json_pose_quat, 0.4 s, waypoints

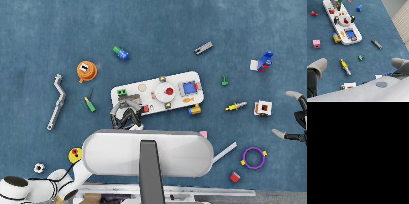R 307 -315 241, 42 72 -54, 90 -26 35, 98, tips -5 66 147, -11 154 151, -14 79 81, -30 80 71, -46 83 61. L 351 138 109, 94 21 -27, 21 -98 -2, 17, tips -1 93 120, 21 112 145, 18 80 82, 34 81 71, 54 79 71. Camera 199 41 1120, 15 0 -99, 1 -100 0
{"right": {"position": [0.307, -0.315, 0.241], "rotation": [0.143, -0.649, -0.592, -0.455], "gripper": 0.098, "thumb": [-0.005, 0.066, 0.147], "index": [-0.011, 0.154, 0.151], "middle": [-0.014, 0.079, 0.081], "ring": [-0.030, 0.080, 0.071], "little": [-0.046, 0.083, 0.061]}, "left": {"position": [0.351, 0.138, 0.109], "rotation": [0.072, -0.792, -0.077, -0.602], "gripper": 0.017, "thumb": [-0.001, 0.093, 0.120], "index": [0.021, 0.112, 0.145], "middle": [0.018, 0.080, 0.082], "ring": [0.034, 0.081, 0.071], "little": [0.054, 0.079, 0.071]}}

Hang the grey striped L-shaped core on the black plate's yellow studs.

{"left": {"position": [0.363, 0.141, 0.109], "rotation": [0.073, -0.792, -0.077, -0.601], "gripper": 0.000, "index": [0.021, 0.111, 0.145]}}
